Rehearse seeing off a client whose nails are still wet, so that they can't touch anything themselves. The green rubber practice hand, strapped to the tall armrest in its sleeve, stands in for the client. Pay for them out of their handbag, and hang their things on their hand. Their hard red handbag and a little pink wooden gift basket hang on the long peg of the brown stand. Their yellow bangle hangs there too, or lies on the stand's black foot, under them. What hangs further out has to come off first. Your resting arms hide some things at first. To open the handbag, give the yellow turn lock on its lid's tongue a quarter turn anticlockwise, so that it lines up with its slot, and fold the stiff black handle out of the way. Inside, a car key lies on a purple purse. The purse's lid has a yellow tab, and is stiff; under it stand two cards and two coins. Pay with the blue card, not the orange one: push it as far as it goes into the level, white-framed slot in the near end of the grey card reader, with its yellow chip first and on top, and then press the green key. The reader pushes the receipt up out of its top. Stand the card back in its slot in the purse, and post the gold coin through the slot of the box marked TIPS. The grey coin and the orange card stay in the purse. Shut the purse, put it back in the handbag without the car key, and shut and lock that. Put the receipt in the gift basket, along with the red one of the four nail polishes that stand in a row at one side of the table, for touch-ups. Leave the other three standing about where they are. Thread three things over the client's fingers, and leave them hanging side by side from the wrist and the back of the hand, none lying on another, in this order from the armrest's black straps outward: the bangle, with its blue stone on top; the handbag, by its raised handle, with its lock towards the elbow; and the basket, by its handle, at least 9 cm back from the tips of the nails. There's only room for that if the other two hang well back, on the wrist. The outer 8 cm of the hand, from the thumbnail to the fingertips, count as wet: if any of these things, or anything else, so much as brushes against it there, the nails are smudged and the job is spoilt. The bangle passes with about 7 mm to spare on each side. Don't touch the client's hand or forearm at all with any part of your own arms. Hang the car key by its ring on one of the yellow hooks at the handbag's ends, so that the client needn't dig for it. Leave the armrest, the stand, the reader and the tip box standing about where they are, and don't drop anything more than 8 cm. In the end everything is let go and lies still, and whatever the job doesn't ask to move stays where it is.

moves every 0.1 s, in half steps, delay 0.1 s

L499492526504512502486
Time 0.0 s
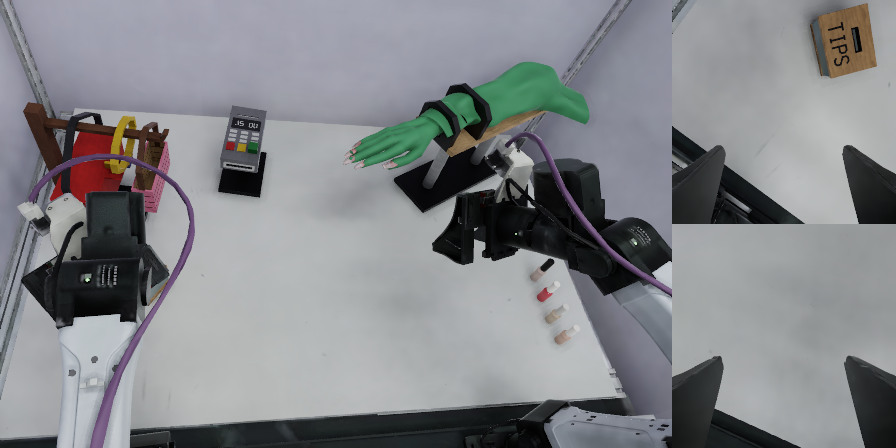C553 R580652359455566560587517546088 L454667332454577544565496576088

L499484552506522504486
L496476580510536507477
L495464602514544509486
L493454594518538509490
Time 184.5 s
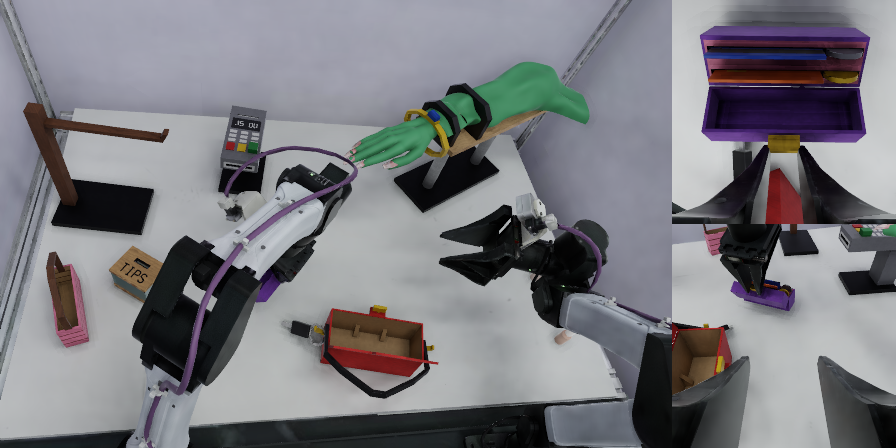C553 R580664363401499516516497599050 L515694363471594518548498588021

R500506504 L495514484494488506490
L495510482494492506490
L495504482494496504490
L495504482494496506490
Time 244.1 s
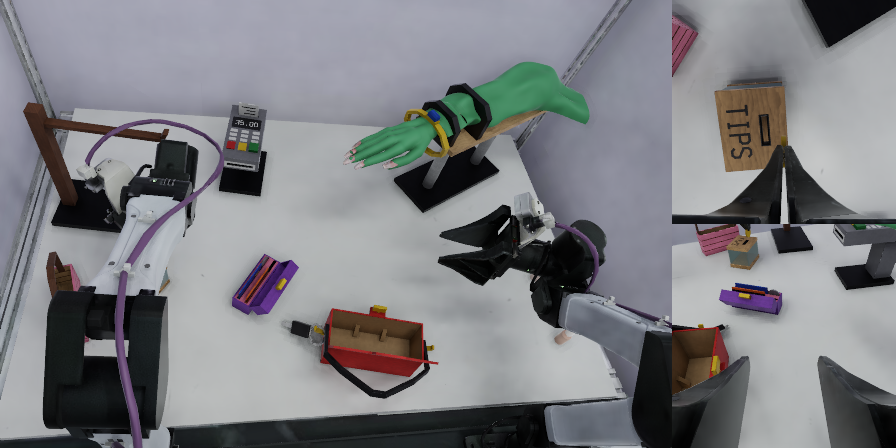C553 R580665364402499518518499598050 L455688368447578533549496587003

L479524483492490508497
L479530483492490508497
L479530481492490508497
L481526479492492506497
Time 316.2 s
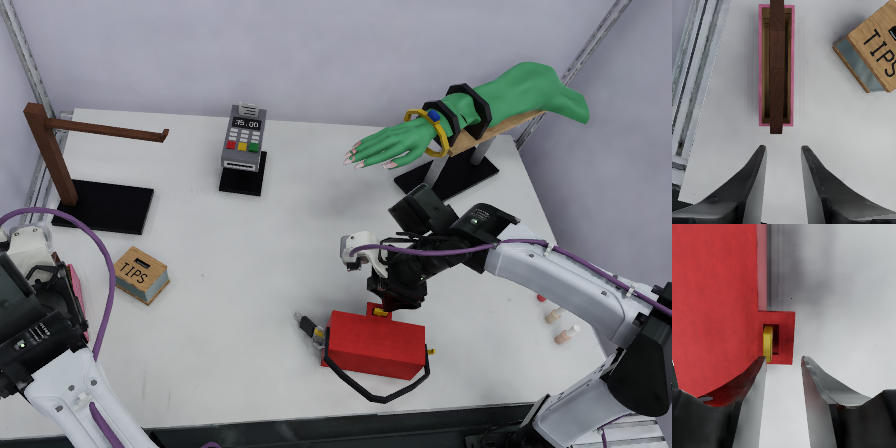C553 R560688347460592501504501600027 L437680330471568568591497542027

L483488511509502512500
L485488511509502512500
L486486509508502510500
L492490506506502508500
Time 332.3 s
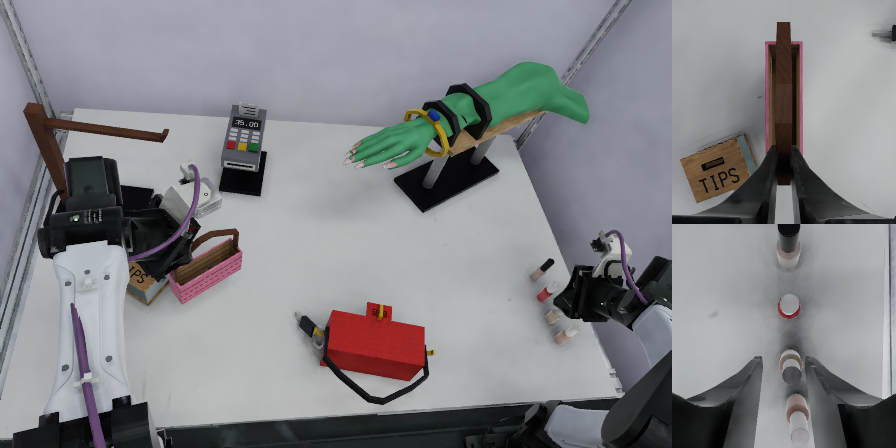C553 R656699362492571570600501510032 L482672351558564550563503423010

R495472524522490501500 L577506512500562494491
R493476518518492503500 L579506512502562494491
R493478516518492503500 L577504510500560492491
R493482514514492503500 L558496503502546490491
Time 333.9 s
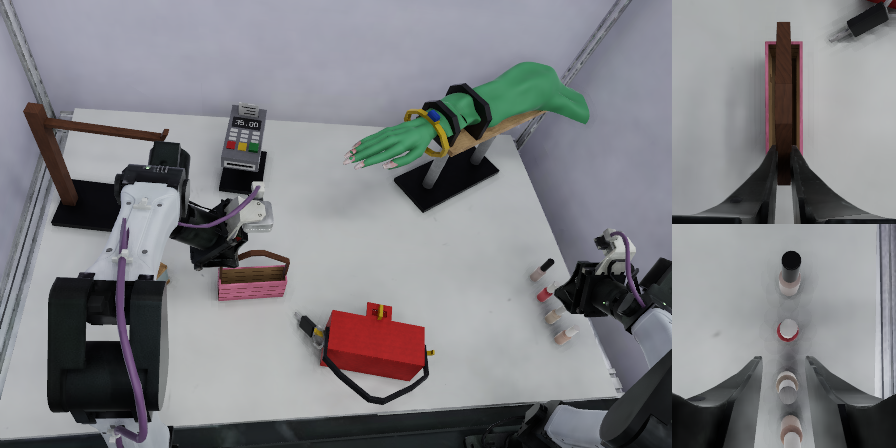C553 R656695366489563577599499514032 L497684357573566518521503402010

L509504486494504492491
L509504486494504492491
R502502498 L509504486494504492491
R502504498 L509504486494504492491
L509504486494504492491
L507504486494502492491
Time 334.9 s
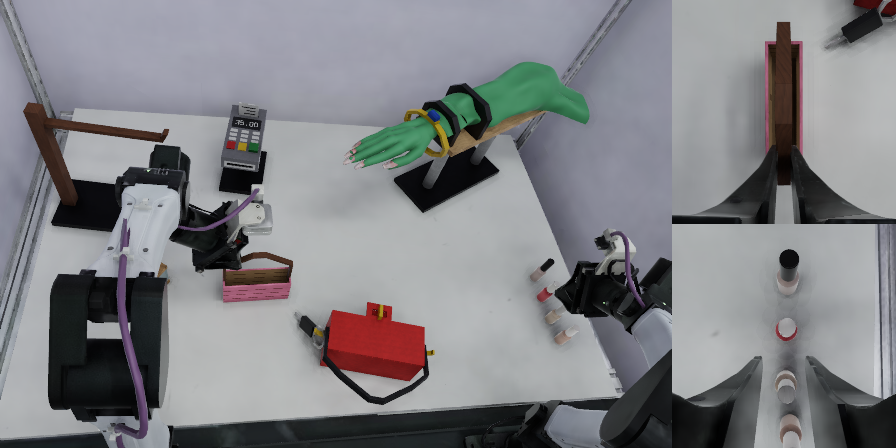C553 R656695366490563577599499514032 L498685356576563516519503402010

L502500492
L502500492
L500500496
hold
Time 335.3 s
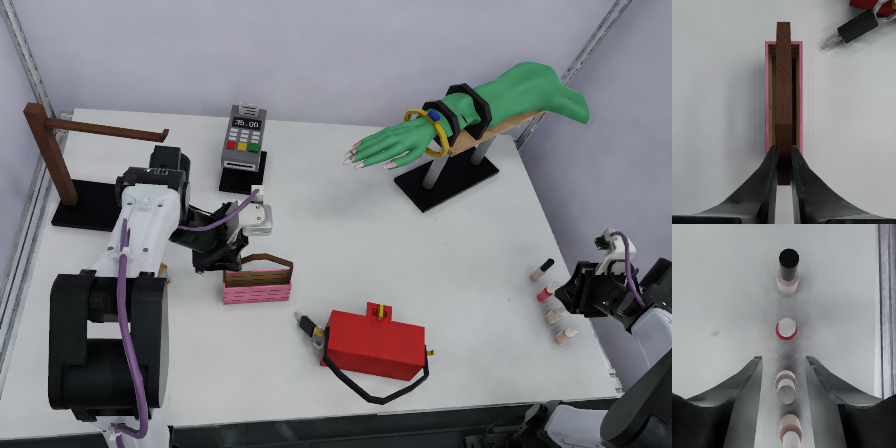C553 R656695366490563577599499514032 L498685355576563515518501402010

hold
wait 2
L500500502500498500531
L500500502500498500531
L498500502500500500527
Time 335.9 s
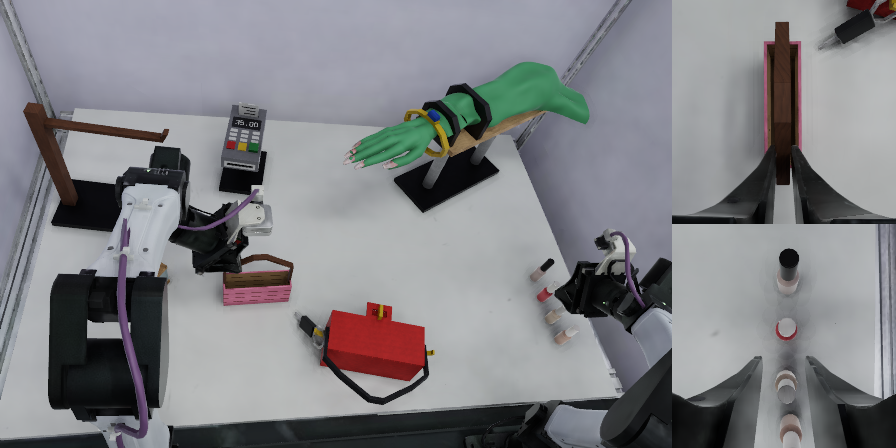C553 R656695366490563577599499514032 L498685355576563514519499402038

L498496506
L498496508506502500500
L498494508508502500500
L498494510508502500500
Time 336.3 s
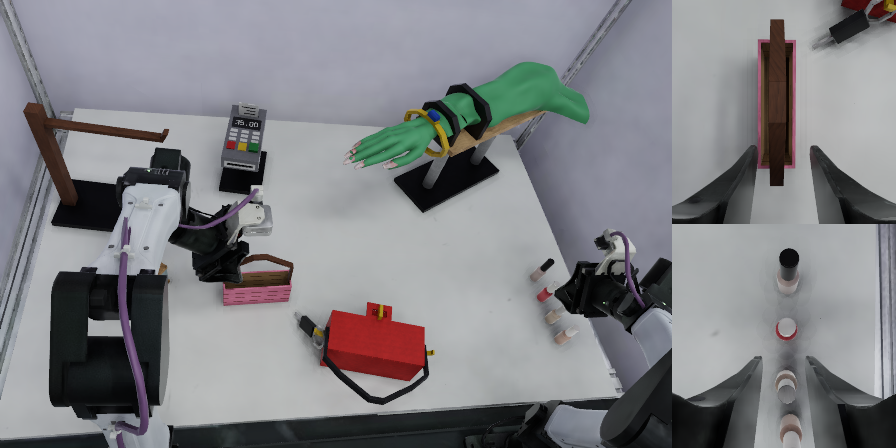C553 R656695366490563577599499514032 L498685354576563513520497402040

L478476503508502502500
L458458500506502502500
L451434522506490500500
L452416544506478500500
L471420563506466498506
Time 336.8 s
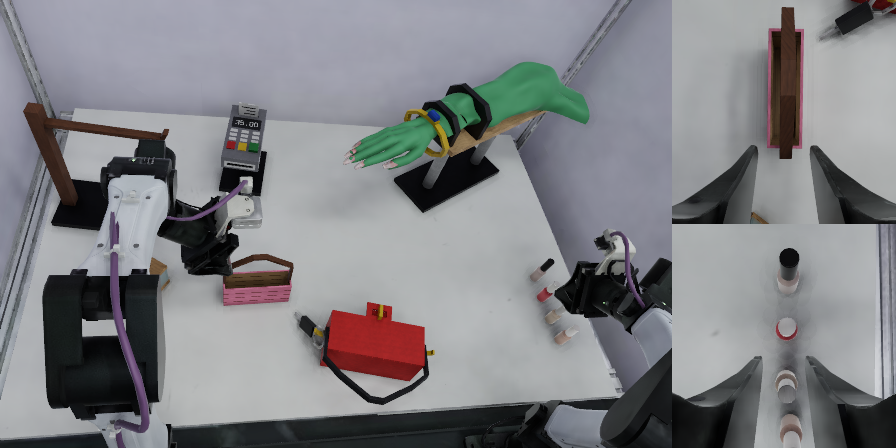C553 R656696366490563577599499514032 L492678358575563519523502403040

L484428573502456496506
L490448581502448494507
L491456593510444494500
L491464605516440495500
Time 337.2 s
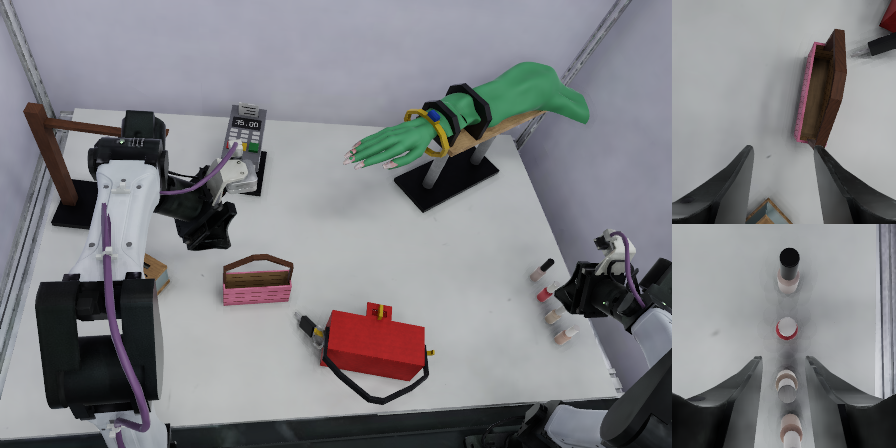C553 R656696366490563577599499514032 L491672367572561533542499409047

L495470608520440495500
L496470612520440495505
L492466621520440497505
L487462607520448497500
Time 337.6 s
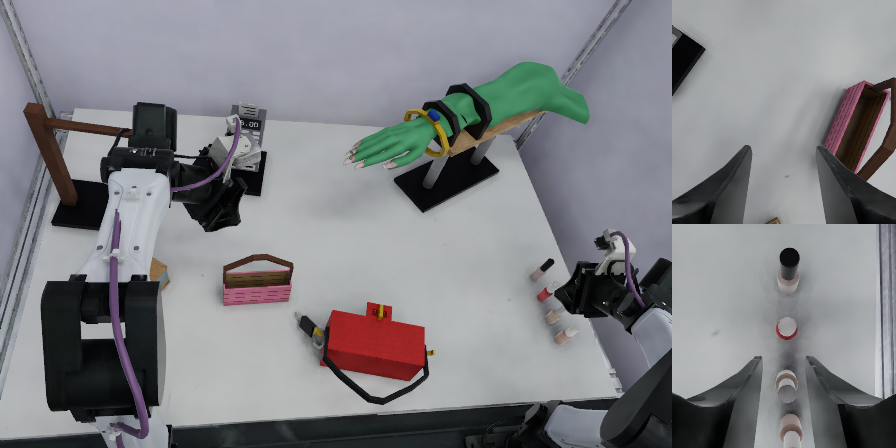C553 R656696366490563577599499514032 L493671379564558551562500421052

L485466609516450497500
L484470615514450497500
L482468615514452499500
L482456621518448499505
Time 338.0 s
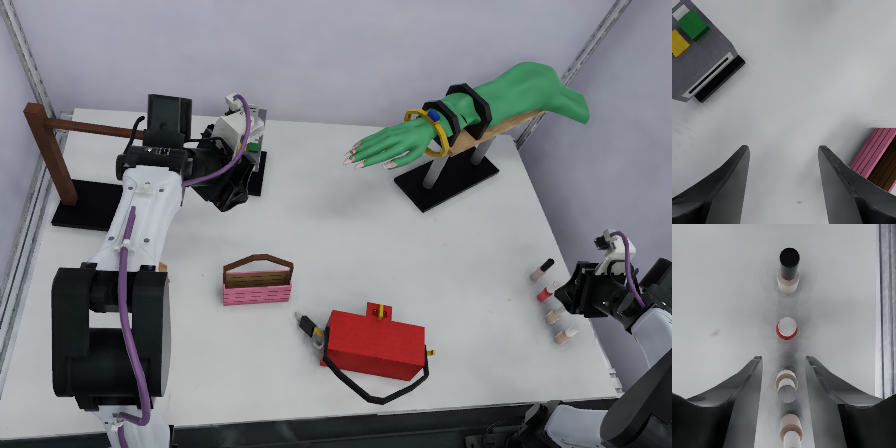C553 R656696366490563577599499514032 L494671391555557562575499434052

L480448623520446499505
L479446609522450501500
L479452611524448499500
L477458611524442497500
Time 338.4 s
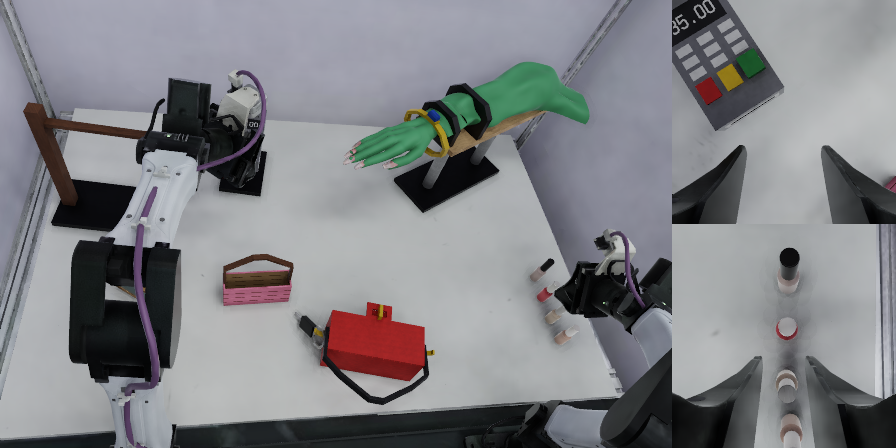C553 R656696366490563577599499514032 L494670402544555571585499447057

L478460621528436497500
L478460627532434494500
L476460623534434494500
L474456613534440494500
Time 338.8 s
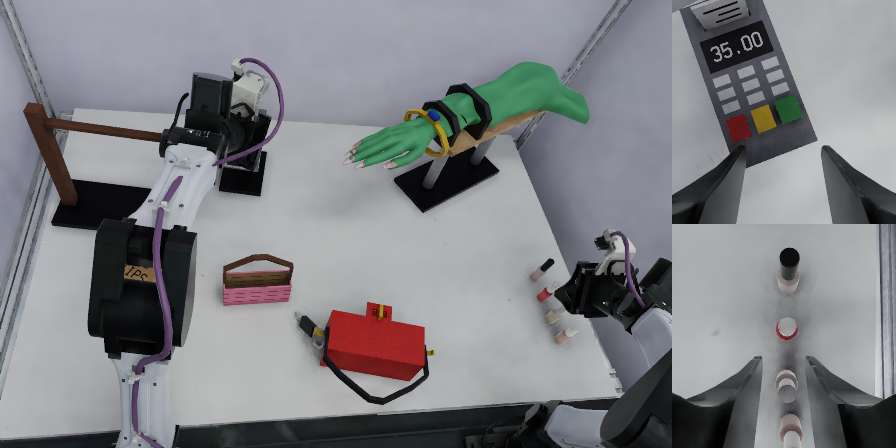C553 R656696366490563577599499514032 L495673417526553581595500470057

L473450601534444496500
L474444575530456497500
L475442565528464497500
L479444559526472499500
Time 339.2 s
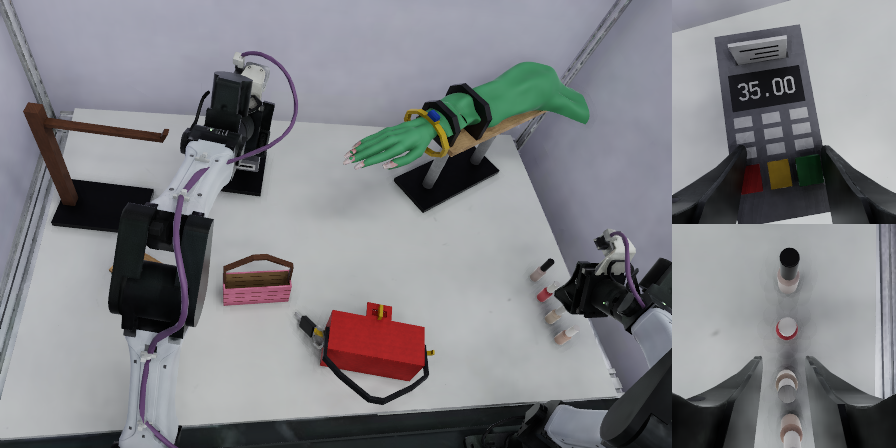C553 R656696366490563577599499514032 L494675427512550586599500487057

L481446559526476499500
L485452553524478499500
L486456547522480499500
L488454545522482499500
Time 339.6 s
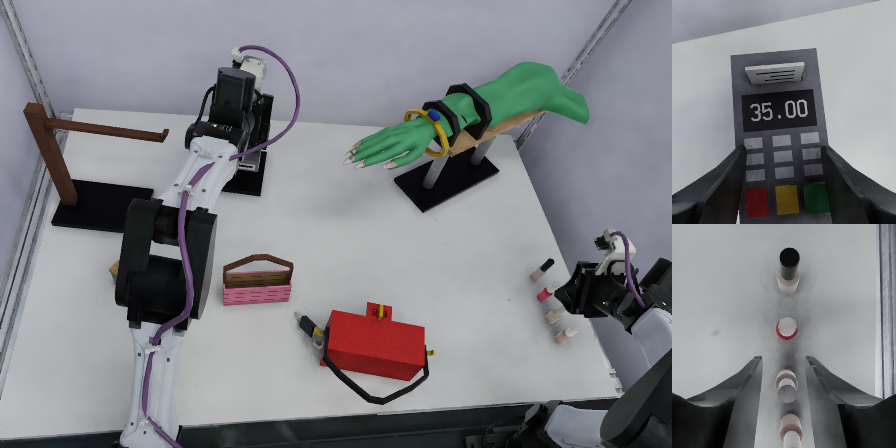C553 R656696366490563577599499514032 L493676431507548588600500492057

L488450547524482501500
L488450545524482501500
L488450541522484501500
L490450535522486499500
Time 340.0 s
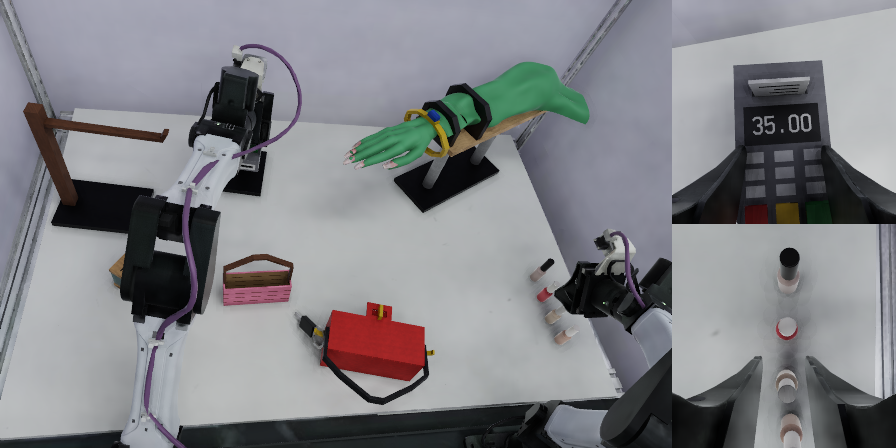C553 R656696366490563577599499514032 L493677434505547588600500494057

L489446529522486499500
L487448527520486499500
L487448527520488501500
L489448527520488501500
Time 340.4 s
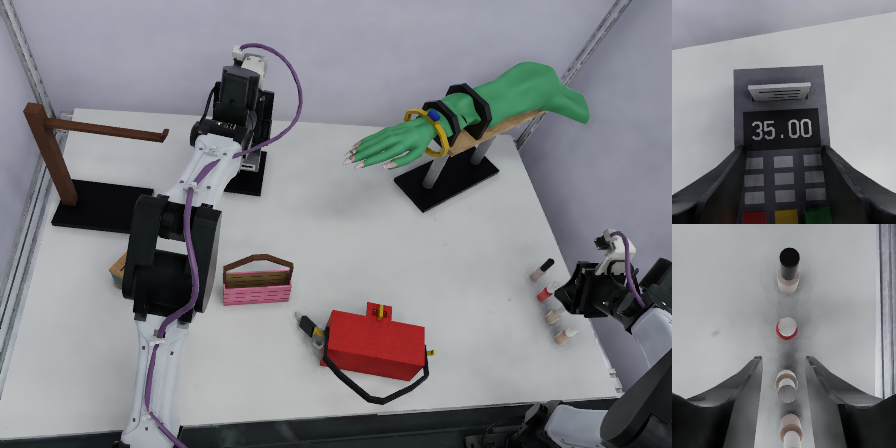C553 R656696366490563577599499514032 L493676435504546589600500496057

L491452522520490501500
L493464516516492499500
L494480508508494500500
L496490504
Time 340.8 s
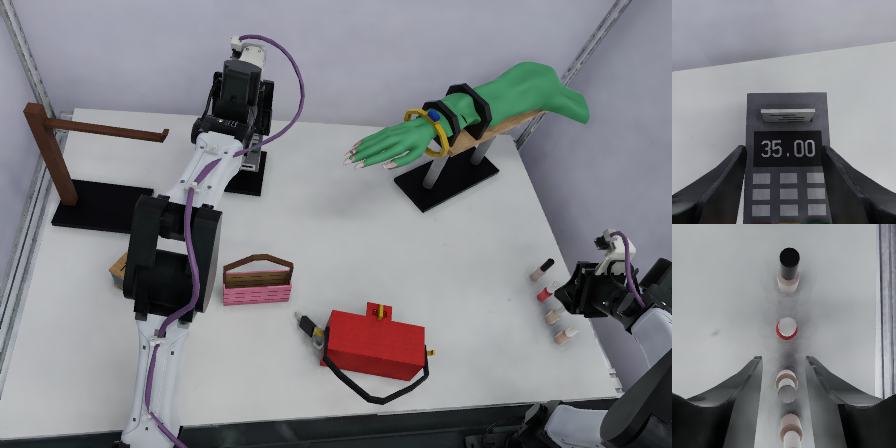C553 R656696366490563577599499514032 L492671438500539592600500500057

L498496500
hold
L502506496
L502508496
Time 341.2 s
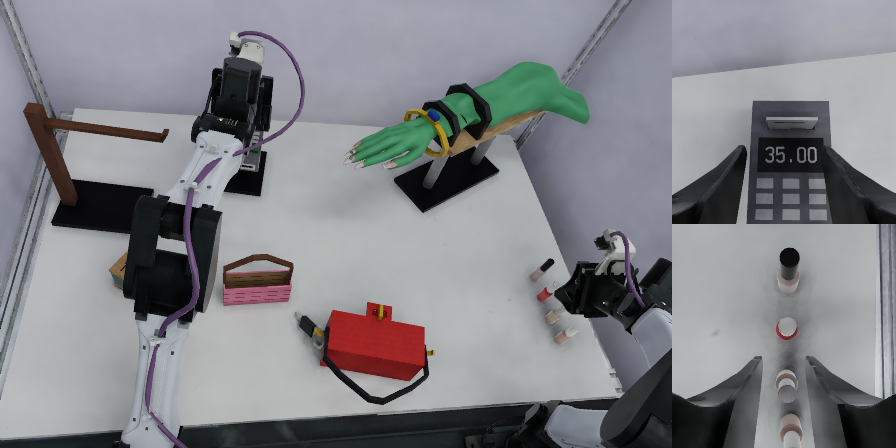C553 R656696366490563577599499514032 L492669438499538593600500501057

L502508496
L502508496
L502508496
L502508496
L502508496
L506506502
L510506506
L510504507500502500500
L508502508
L504500506
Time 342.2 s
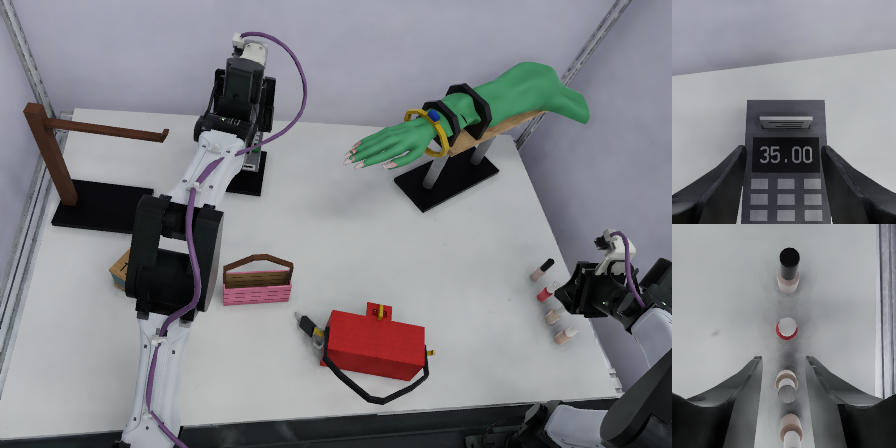C553 R656696366490563577599499514032 L493670438500539592600500500057

L500498506
L500498506
L500498506
L500496504
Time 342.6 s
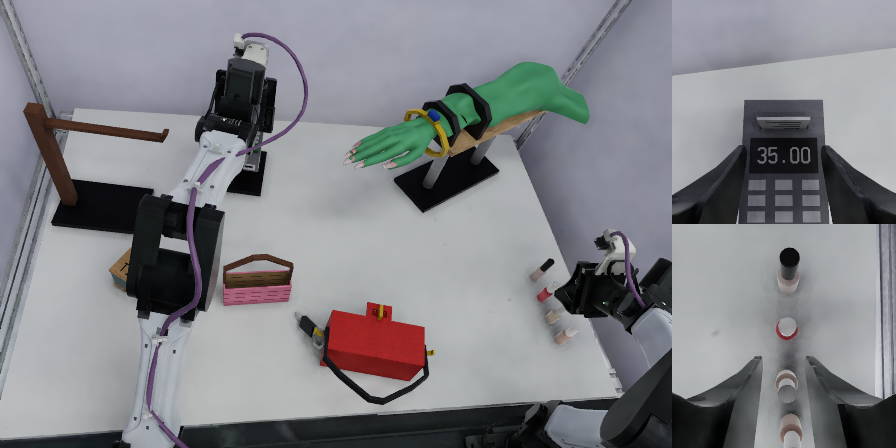C553 R656696366490563577599499514032 L493671439500539592600500500057

L498494502
L500494502
L500494502
L500494502
L500496502
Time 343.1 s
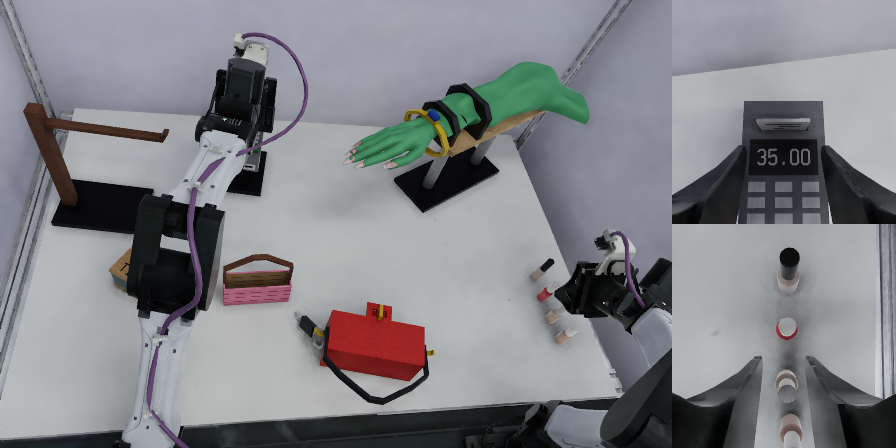C553 R656696366490563577599499514032 L493670439500539592600500500057

hold
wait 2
L498502510
L499504518
L499508524
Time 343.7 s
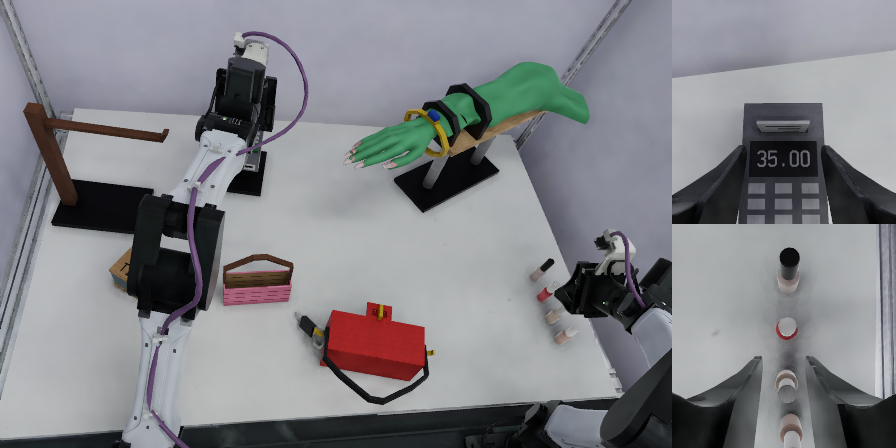C553 R656696366490563577599499514032 L494669440500537593600500500057

L499512516
L498516510
L498516508
L499514512
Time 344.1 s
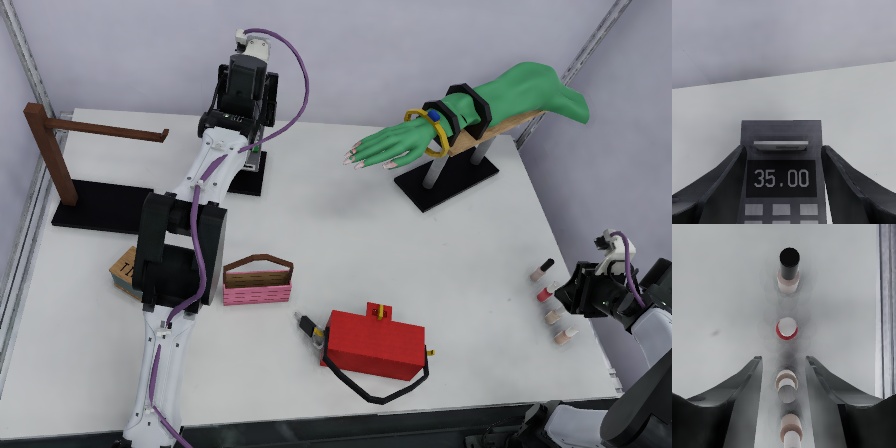C553 R656696366490563577599499514032 L494670444500536593600500500057

L499516512494502500500
L498522510492502502500
L498522502492502502500
L498522496492500502500
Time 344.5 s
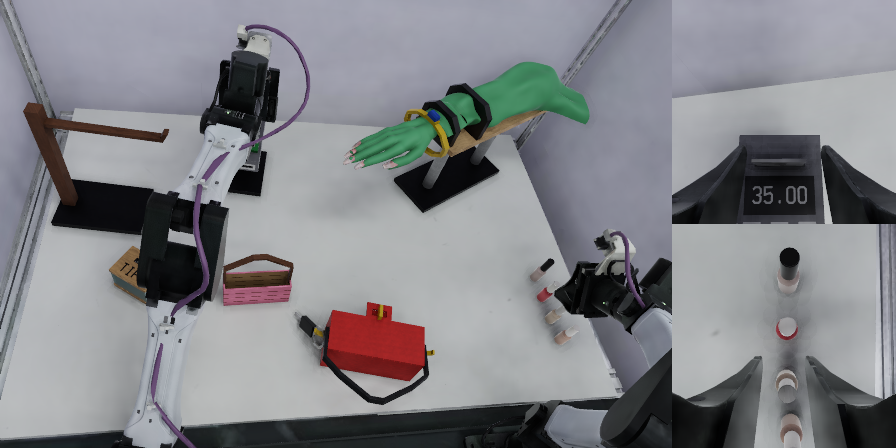C553 R656696366490563577599499514032 L495670447500535594600500500057

L498518492492500502500
L498516492492500502500
L498516492492502502500
L496516494492502500500
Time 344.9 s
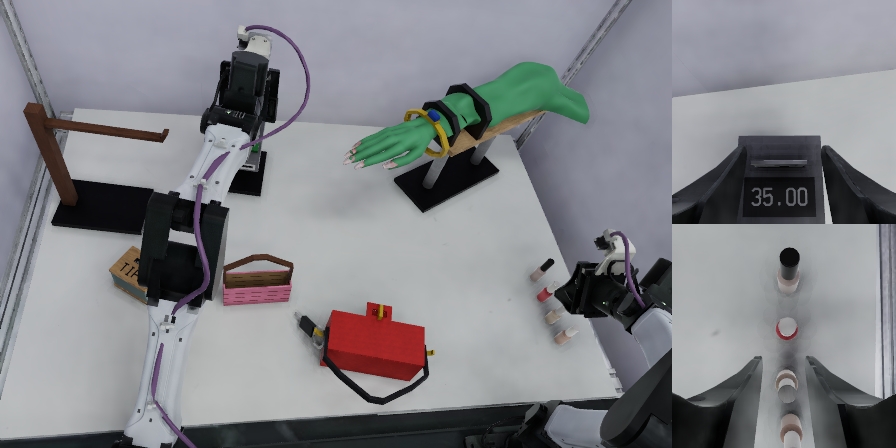C553 R656696366490563577599499514032 L494671446500536593600500500057

L498512494494502500500
L498508496
L498506498
L496502500
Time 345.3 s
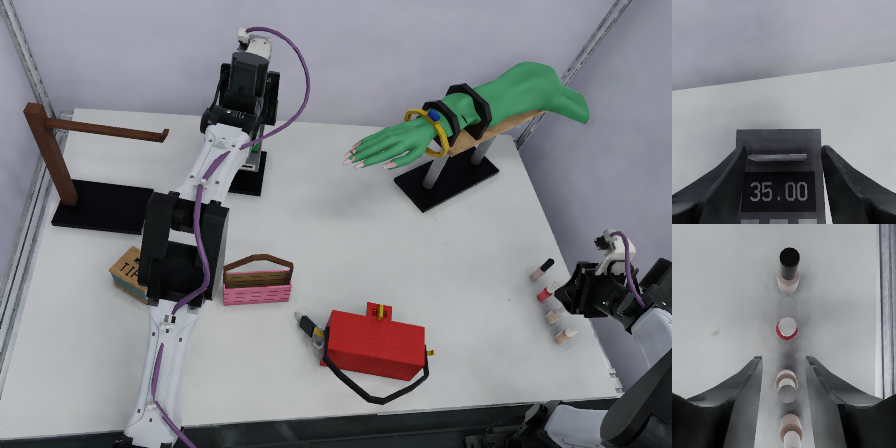C553 R656696366490563577599499514032 L495672446501538592600500499057

hold
hold
L496500502
L496500502
hold
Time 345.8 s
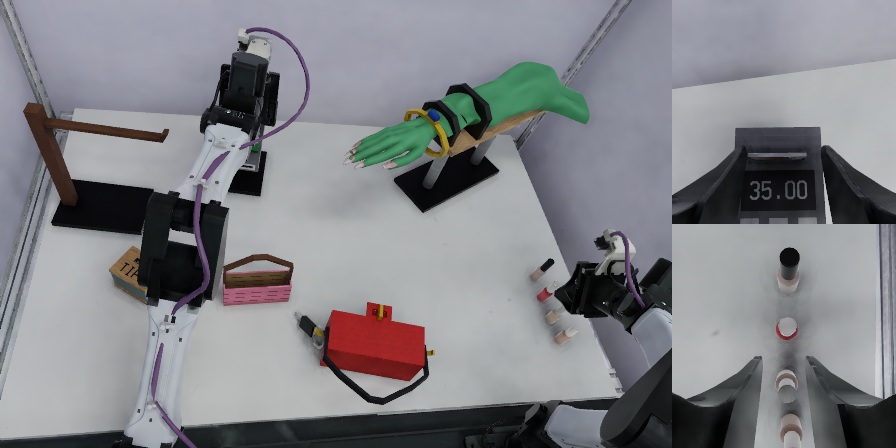C553 R656696366490563577599499514032 L495672445501539592600500499057

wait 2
L500496500
L500496500
L500496500502500500494
L500496500502500502494
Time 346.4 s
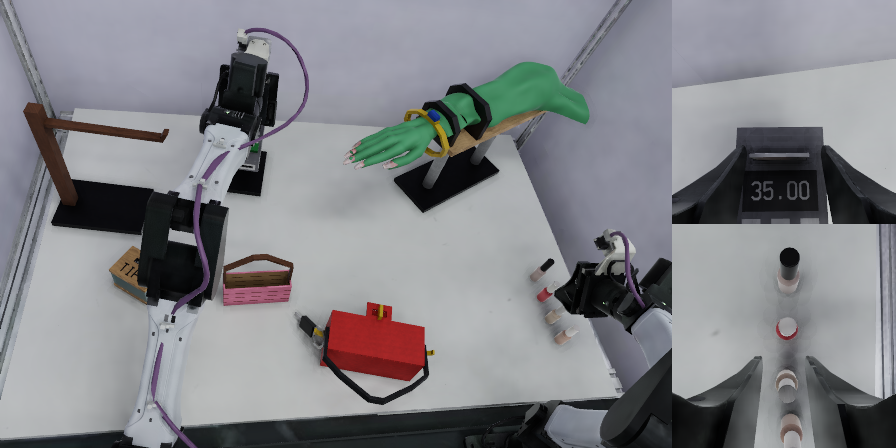C553 R656696366490563577599499514032 L494673445501539592600500499056

L500496500502500500487
L500496500502500500487
L500496500502500500487
L502498500500500500487
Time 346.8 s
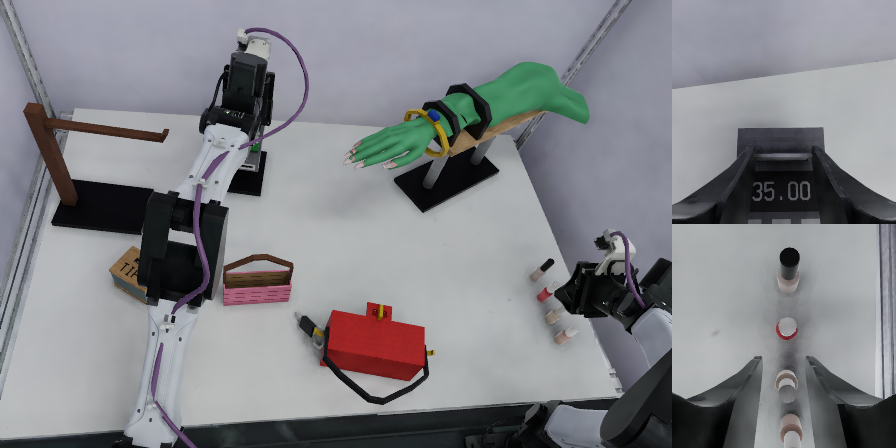C553 R656696366490563577599499514032 L494672446500539592600500500040

L502498500500500500487
L502498500500500500487
L504498500500500500494
L502498500500500500494
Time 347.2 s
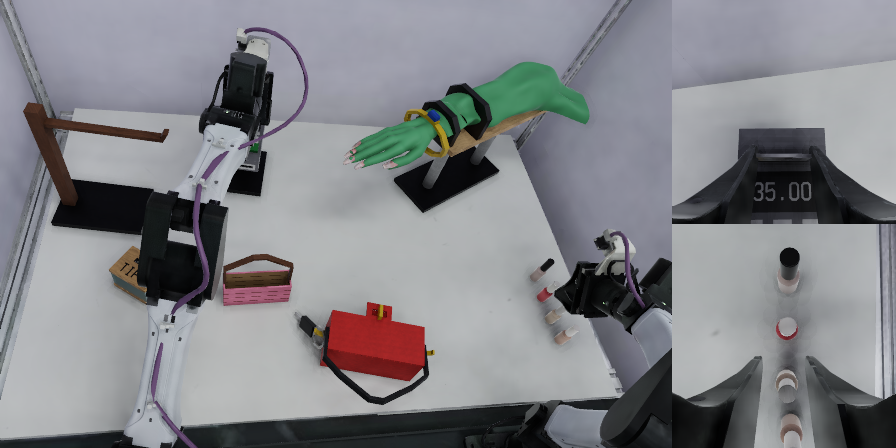C553 R656696366490563577599499514032 L494672446500539592600500500039

L504478500500500500494
L504460500500500500504
L504440498
L502434498
